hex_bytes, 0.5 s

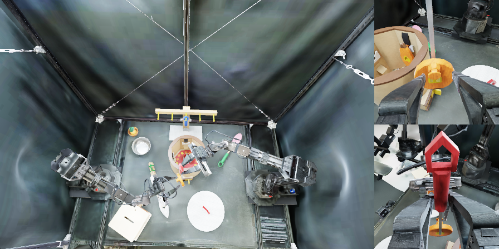R -13 866 204, -83 34 -44, -47 0 88, 17. L -45 1023 182, 85 32 43, 45 2 -90, 37. Camera 1252, 1 90 44, 100 -1 0

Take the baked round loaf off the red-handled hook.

7FA8068088037FD808FFF7FF7EF85B800800800620
